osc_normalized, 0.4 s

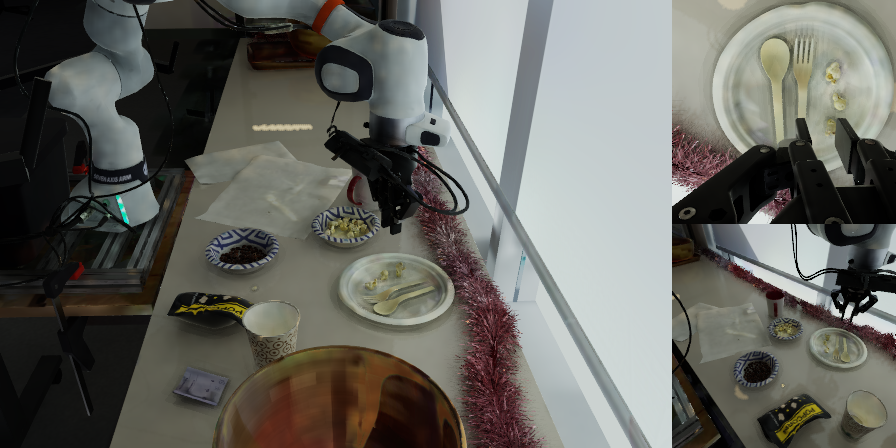R 588 -367 165, 0 0 -100, -50 87 0, 24. Camera 463 -1282 738, 2 85 -53, 100 -3 0

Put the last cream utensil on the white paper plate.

done
